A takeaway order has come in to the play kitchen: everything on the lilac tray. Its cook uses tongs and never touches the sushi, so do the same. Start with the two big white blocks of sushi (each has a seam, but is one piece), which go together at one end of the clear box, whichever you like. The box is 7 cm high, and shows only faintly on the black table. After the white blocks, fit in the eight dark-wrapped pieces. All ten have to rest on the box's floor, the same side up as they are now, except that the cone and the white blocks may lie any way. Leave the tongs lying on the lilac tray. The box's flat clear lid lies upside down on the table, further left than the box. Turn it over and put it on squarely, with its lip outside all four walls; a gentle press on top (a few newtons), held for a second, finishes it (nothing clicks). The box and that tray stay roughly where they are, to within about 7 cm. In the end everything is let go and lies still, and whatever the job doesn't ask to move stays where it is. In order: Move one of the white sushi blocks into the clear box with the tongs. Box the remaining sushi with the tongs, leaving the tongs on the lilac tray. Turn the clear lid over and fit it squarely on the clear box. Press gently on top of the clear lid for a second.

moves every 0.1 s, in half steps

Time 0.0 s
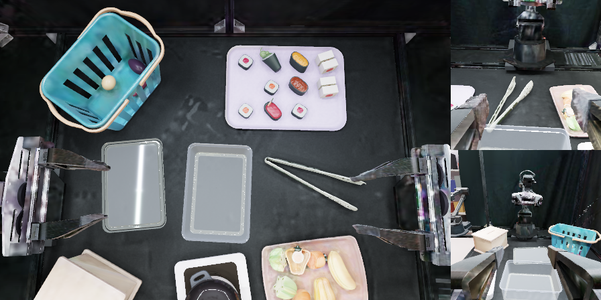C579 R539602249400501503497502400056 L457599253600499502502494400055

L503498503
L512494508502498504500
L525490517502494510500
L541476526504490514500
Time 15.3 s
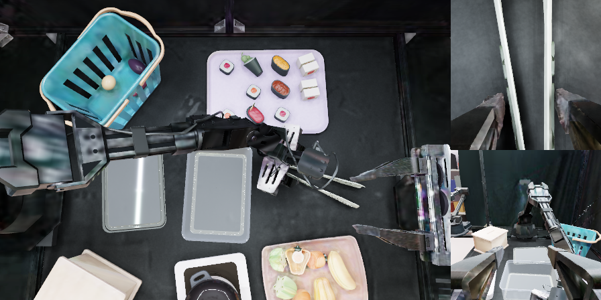C579 R539602249400501503497502400056 L539671265561575473459500409032

L502500504
hold
L502500504
R500500484500494500500 L502478501497500495500
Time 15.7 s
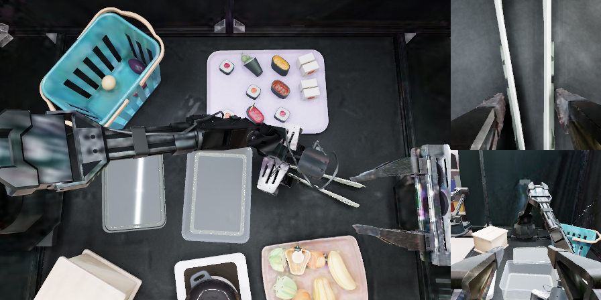C579 R539602249400501503497502400056 L539671266561575473459500409032

R499500467500488500500 L502458501494500489500
R501500445500480500500 L502432501488500474500
R504500432500474500500 L498412506482498463500
R509500420500470500500 L498406511477496456500
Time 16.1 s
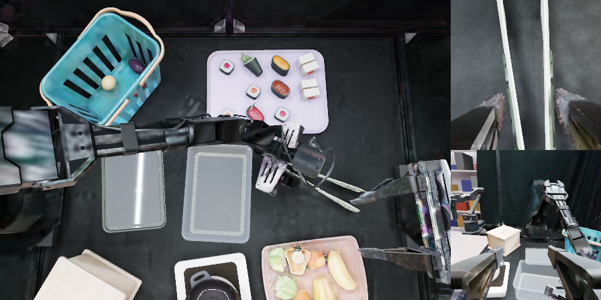C579 R539602242400501493507503400056 L540664264569565468456501410032

R513500413500468500500 L495410514474494454500
R516500415498468499500 L491414513474494456500
R519500421498470499500 L488416511475494459500
R517500438498476499500 L479426511489496491500
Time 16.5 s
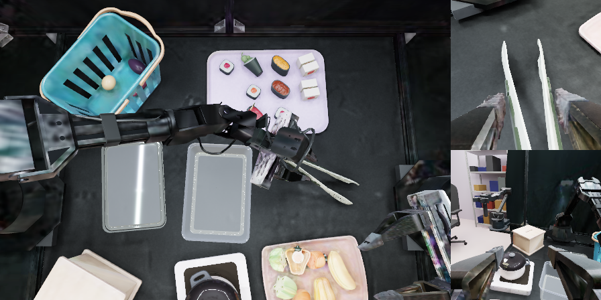C579 R542602226404501472528503404056 L540649265583540462458501409032

R515498449499480502500 L471440515504496522500
R509498471499488502500 L466448518518498540500
R503500487 L467452522527502542500
L469456521530504542500
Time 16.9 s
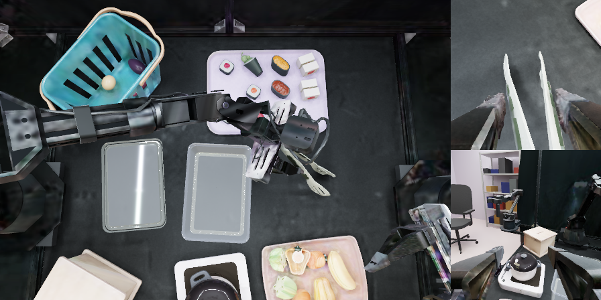C579 R544601221406500465535503406056 L534643269572561467461496408032

L466460518530506542500
L467464514528506543500
L467464511528506543500
L474454509524498540500
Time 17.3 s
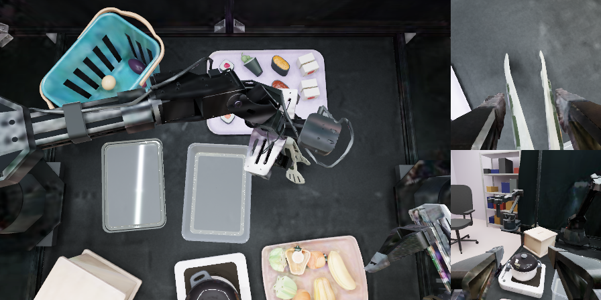C579 R544601221406500465535503406056 L529636272553582476462498408032

L478454507521488537500
L493450508513468525500
L505446507508454515500
L516454509505448507500
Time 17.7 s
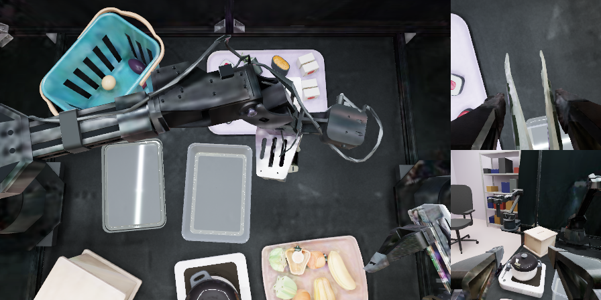C579 R543602221406500465535502406056 L528626273544589492484499401032

L522464508502448504500
L519478509503458503500
L516484506503470503500
L510496504503484503500
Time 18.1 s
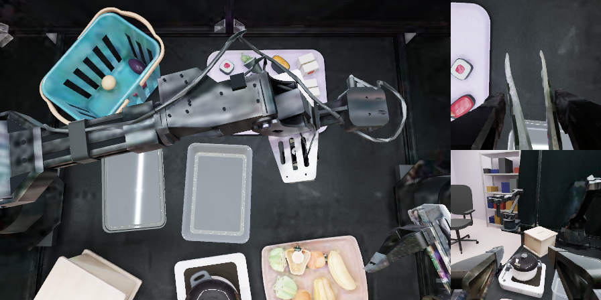C579 R543602221406500465535502406056 L530621275544590503508500400032

L504502501
L504506498
L503508497
L503506497
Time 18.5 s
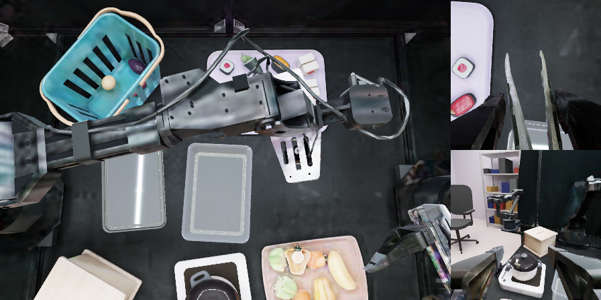C579 R543602221406500465535502406056 L531620275544590505511500401032

L503506497
L501506498
hold
L500504497
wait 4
L498506520500500497500
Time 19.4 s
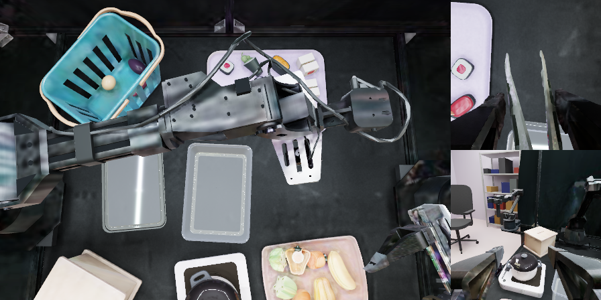C579 R543602221406500465535502406056 L531621275544590505510500401032

L498506538500500494500
L496510574502496491500
L493506608502492489500
L490504630502490486500
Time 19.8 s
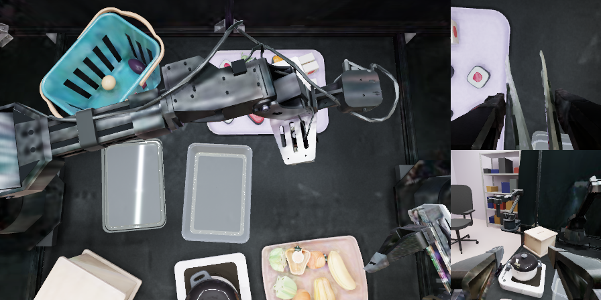C579 R543602221406500465535502406056 L532625285547588506511501401032

L491502635502492483500
L492502628502492483500
L492504618500492484500
L493510593499494489500
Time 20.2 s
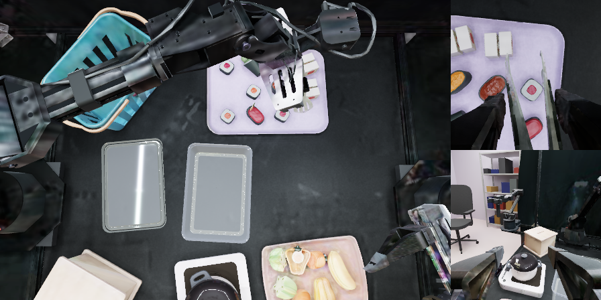C579 R543602221406500465535502406056 L531625304555583509514501401032

L493514571499496492500
L496506541
L497504519
L496504510
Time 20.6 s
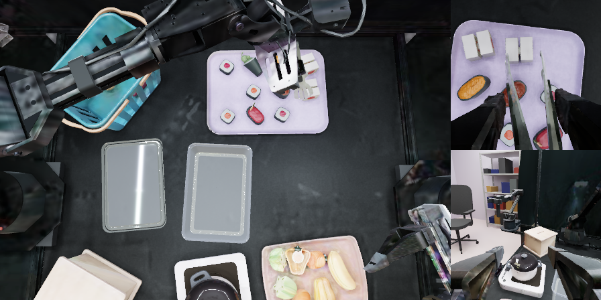C579 R543602221406500465535502406056 L531626312558581510516500401032

L496506507
L496504507
L496502507
L495502509
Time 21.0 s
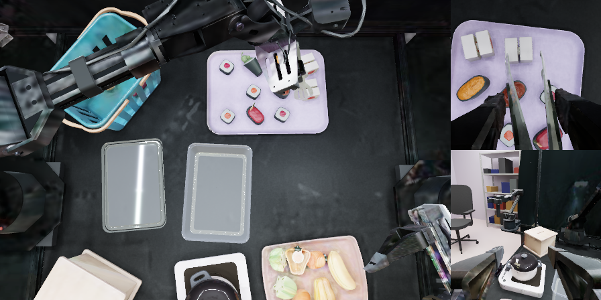C579 R543602221406500465535502406056 L531627312558581509516500401032

L495502506
L496502505
hold
hold
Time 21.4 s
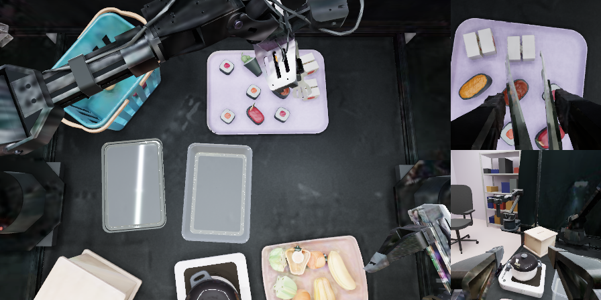C579 R543602221406500465535502406056 L531627312558581509516500401031

hold
L516504506
L533512511498500499500
L551516515495500496500
L558514516495498493500
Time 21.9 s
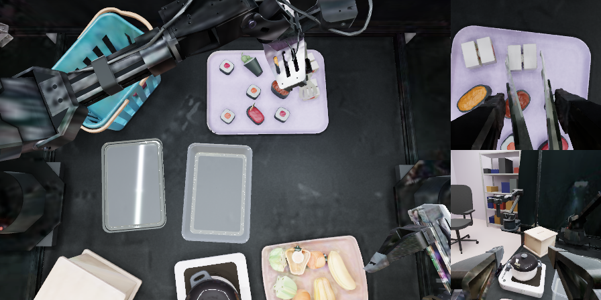C579 R543602221406500465535502406056 L536631314558581508515499401031

L543514511
L526516507498498499500
L511518502500502500500
L506510500501506498500
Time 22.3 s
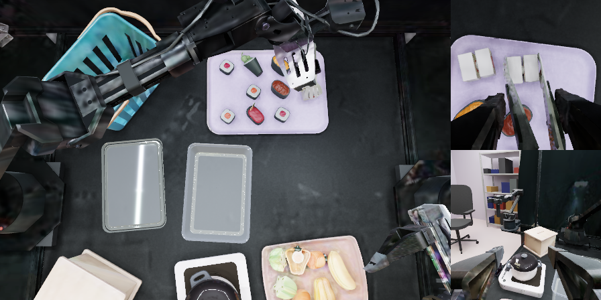C579 R543602221406500465535502406056 L540635316558581507516497401031

L503498500504518495500
L496498499504530495500
L492500503504536493500
L489502504504538493500
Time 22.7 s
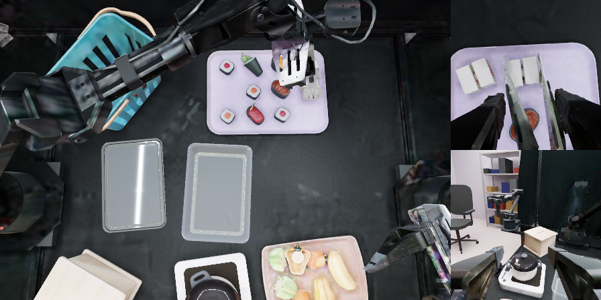C579 R543602221406500465535502406056 L540636316561579499496501400032

L487502502502540491500
L487498502502540489500
L485504502499540489500
L485508502499538489500
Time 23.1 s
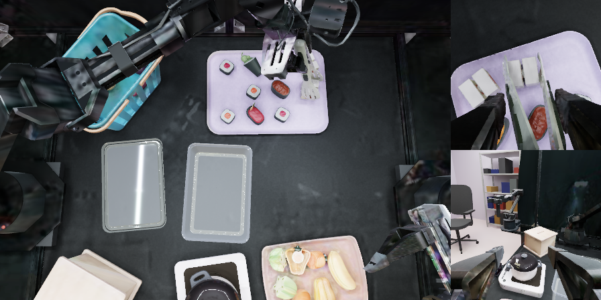C579 R543602221406500465535502406056 L537636317564576485471506405032

L487504502498530490500
L494496498497522492500
L502476491498504496500
L508460488498490499500
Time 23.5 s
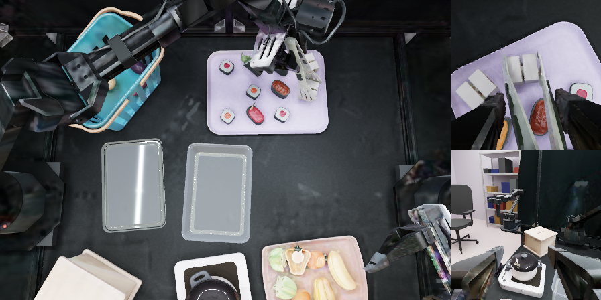C579 R543602221406500465535502406056 L535638318563574479463505407032

L509452484499474502500
L508446475499466502500
L511444467497450503500
L512452462496438507500
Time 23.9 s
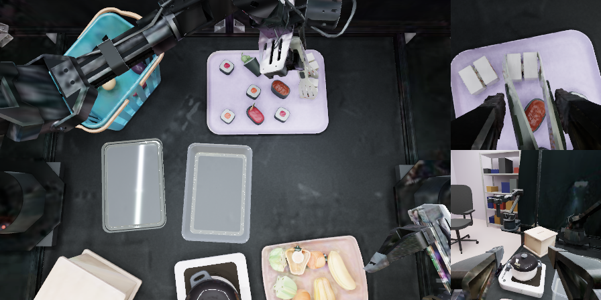C579 R543602221406500465535502406056 L536635317563577493490500401032

L513456464495430509500
L516458463496428507500
L512462465497426503500
L510464464498426499500
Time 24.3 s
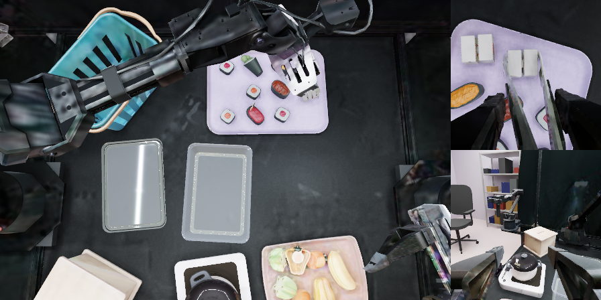C579 R543602221406500465535502406056 L537634314556581515532495405032

L506462463500424494500
L503466460501424493500
L503466463502432491500
L506466468504438490500
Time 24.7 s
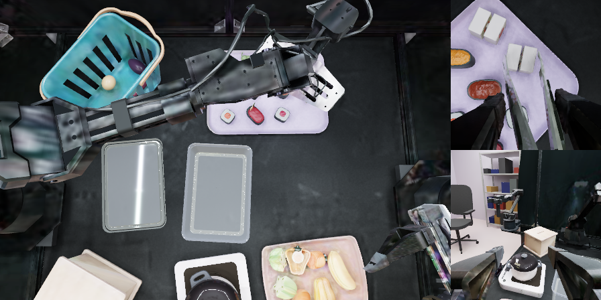C579 R543602221406500465535502406056 L538631308545581539575490435032

L507482477504452493500
L506490484504464495500
L506488490504482498500
L505488491504494498500
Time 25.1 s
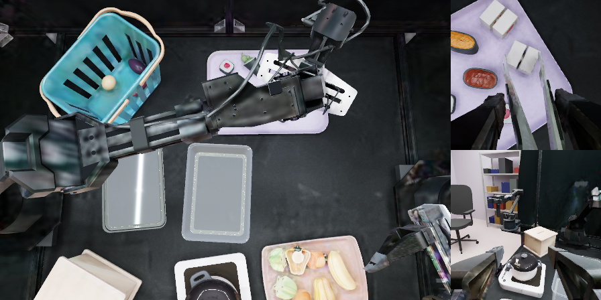C579 R543602221406500465535502406056 L538631306537580547586489451032

L504488493
L505488494
L504488493
L504490493
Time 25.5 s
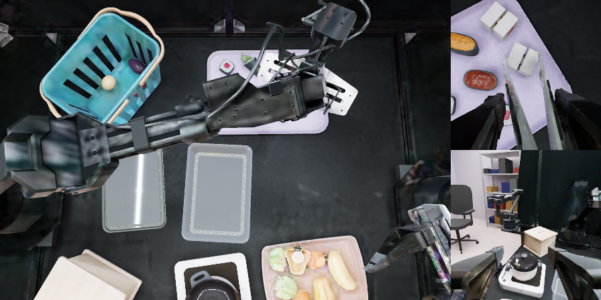C579 R543602221406500465535502406056 L538630306537580548586489451032

L502490491
L502492494
L501490496
L500492500
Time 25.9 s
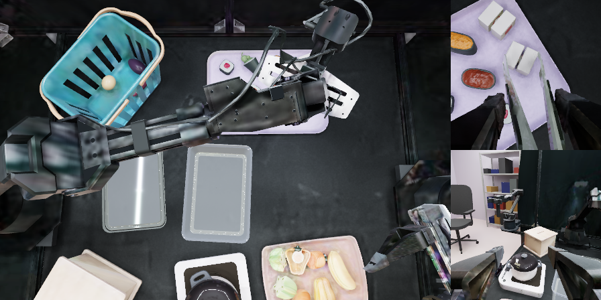C579 R543602221406500465535502406056 L538630305537579548586489451032

L500492500
L500492500
L500492500
L500494500
L500492500
L500494500
L500494500
L500494500
L500496500
L500496500
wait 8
L502498507502510501500
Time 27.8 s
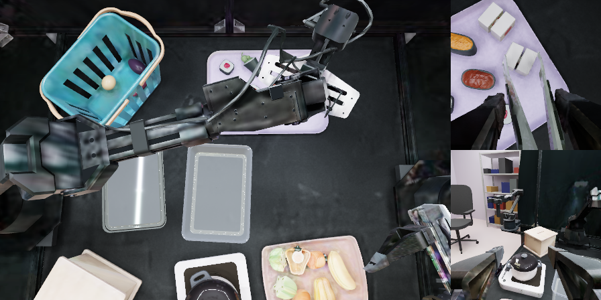C579 R543602221406500465535502406056 L539629305538579548586489450032

L504500511502520504500
L506500521503536505500
L504508532502544510500
L502512544504546511500
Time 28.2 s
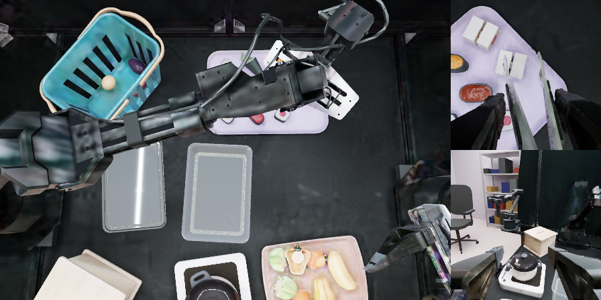C579 R543602221406500465535502406056 L541628306546579540572494431032

L503514542502546510500
L506516532500534506500
L506526524499522504500
L507546514498512506500
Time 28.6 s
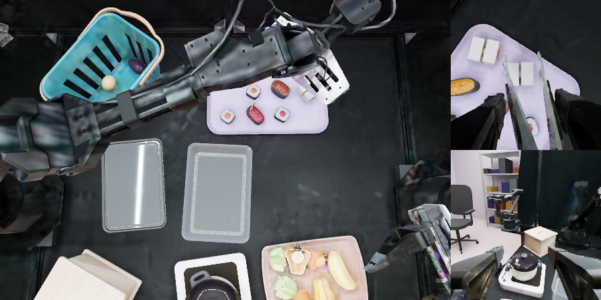C579 R543602221406500465535502406056 L541626310552579532556497417032

L506556511498504506500
L505558512498500506500
L504560511498498506500
L501556508496488505500
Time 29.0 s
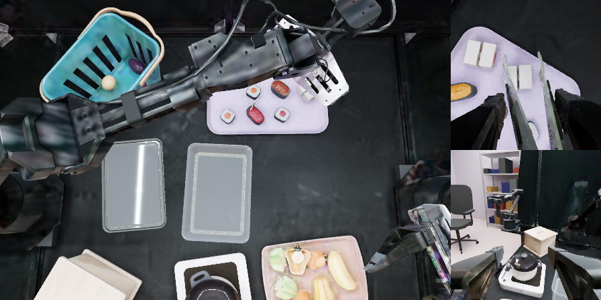C579 R543602221406500465535502406056 L542628310552579532555497417032

L496552505495478503500
L493552499495470503500
L495546493496468505500
L496542483496470505500
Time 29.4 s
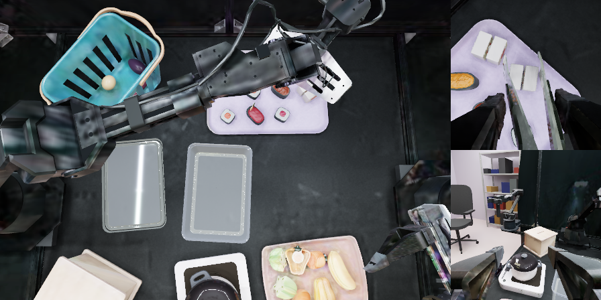C579 R543602221406500465535502406056 L541630311547579539570493429032

L497540482497470503500
L496538486500468500500
L496538486504468498500
L496542483506470500500
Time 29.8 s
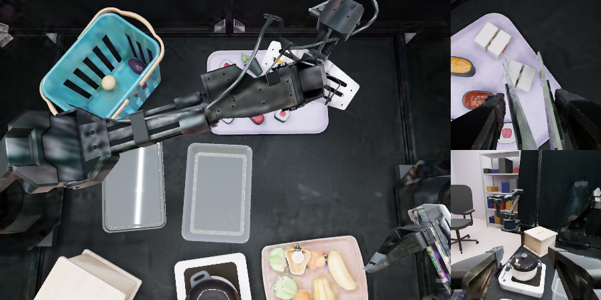C579 R543602221406500465535502406056 L541629309543577547582489443032

L495544482507470501500
L493546481507470501500
L493550483507470501500
L495548485505476504500
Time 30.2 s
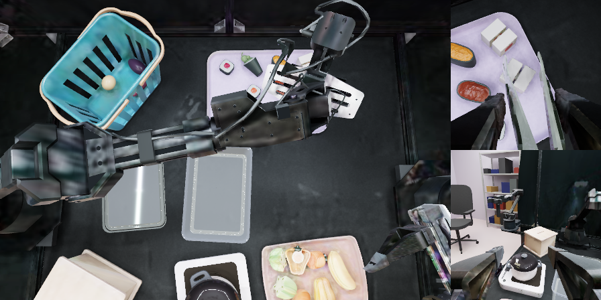C579 R543602221406500465535502406056 L540630306536572559591486461032

L495542490503484505500
L495520493503494505500
L494506495503502505500
L494496495500506506500
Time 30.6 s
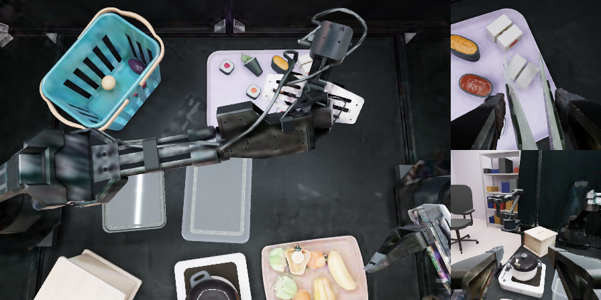C579 R543602221406500465535502406056 L539630304534572561592487464032

L492486493500508506500
L492490493500506503500
L493502496
L497512497
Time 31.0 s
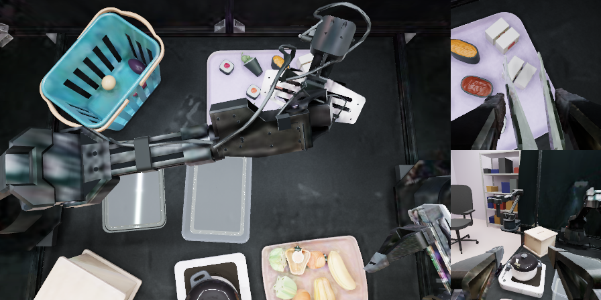C579 R543602221406500465535502406056 L539627304536571560591486462032

L497516497
L497516497
L497516497
L498512499
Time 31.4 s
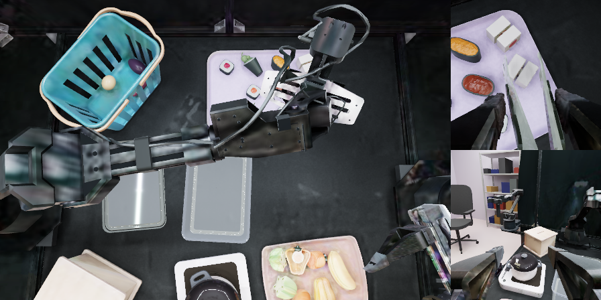C579 R543602221406500465535502406056 L539628304535572560591487462032

L498508499
L499506502
L501504498
hold
hold
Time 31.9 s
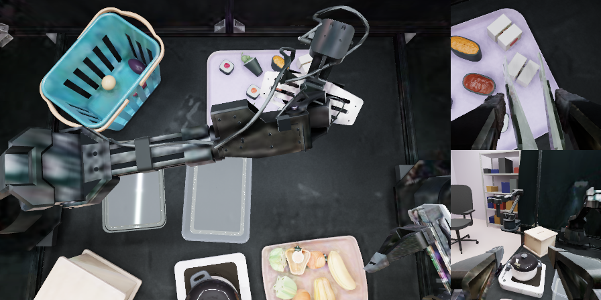C579 R543602221406500465535502406056 L538629304535572560592488462032

L500502500499500502468
L499502502499498502468
L502502501500500500480
L503504503500500500484
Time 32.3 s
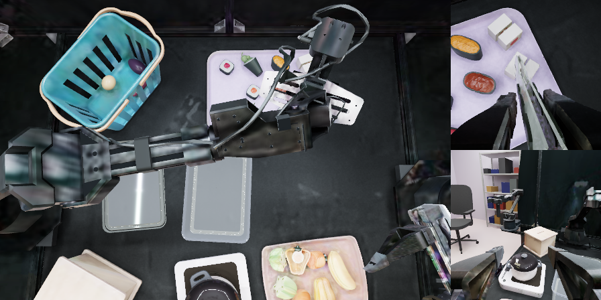C579 R543602221406500465535502406056 L538628303535572560592488462016

L502506501502500501484
L500506503502500501484
L500506506500508503514
L499506507498516506506
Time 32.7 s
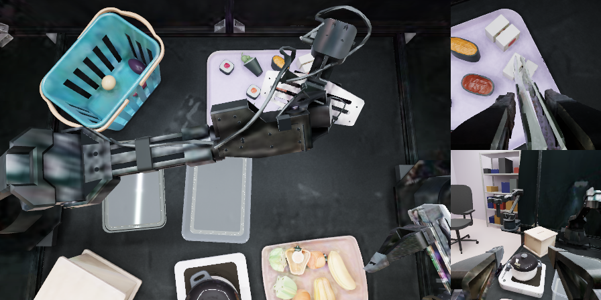C579 R543602221406500465535502406056 L539629303536572559590489458022

L494504513495526509506
L490492523495530509500
L488480532495532506500
L488478532495532506500
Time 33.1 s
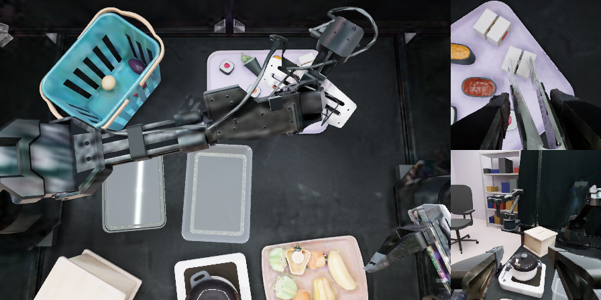C579 R543602221406500465535502406056 L539631304541576550582494443025

L490482526493532508504
L493482523493534508500
L494480522492534506500
L497476524493532505500
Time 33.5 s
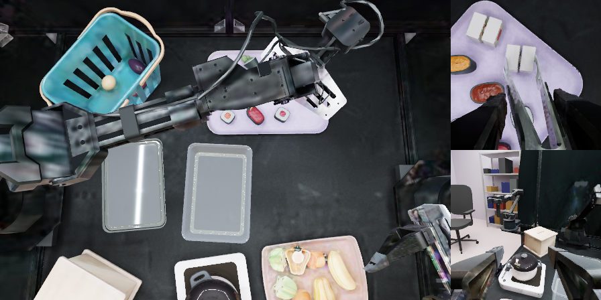C579 R543602221406500465535502406056 L539631307545581537565498424030

L497480524495526503500
L500490521495520503500
L499502513495512503500
L499502510494504500500
